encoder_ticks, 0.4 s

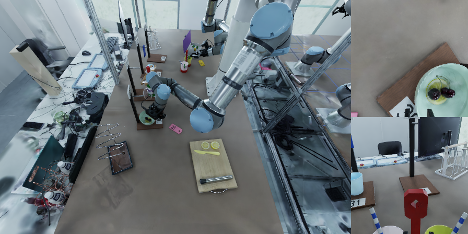R joints -10 -74 127 -155 33 153, 272 -275 162, 85 -32 -42, -36 -93 0, 28. L joints -55 -122 -86 70 118 65, 552 463 112, 24 -11 -96, 84 -47 27, 25. Camera 403 1107 996, 1 -59 -80, -100 -4 2
1933,1209,3499,289,2419,3786,28,1423,662,1073,2843,3394,2790,25

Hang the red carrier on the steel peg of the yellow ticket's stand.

1972,1177,3477,404,2414,3714,40,1423,662,1073,2843,3394,2790,26
